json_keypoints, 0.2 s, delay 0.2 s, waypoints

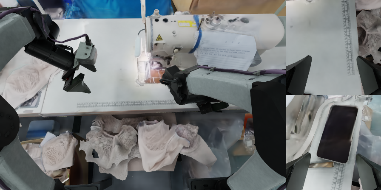R 330 -270 52, 27 -88 -38, -96 -21 -21, 87. L 370 176 112, -8 -70 -71, -99 10 2, 86. Camera 79 14 575, 43 -4 -90, -5 -100 2
{"right": {"points": [296.9, -163.8, 97.7, 381.0, -258.6, 63.2, 278.8, -280.9, 41.0]}, "left": {"points": [380.0, 260.1, 197.4, 317.2, 181.4, 113.2, 422.9, 170.5, 111.6]}}

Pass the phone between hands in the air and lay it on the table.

{"right": {"points": [295.8, -174.4, 76.2, 378.7, -269.7, 39.9, 276.2, -289.6, 16.2]}, "left": {"points": [380.0, 260.0, 197.4, 316.8, 181.5, 113.1, 423.2, 170.4, 111.7]}}
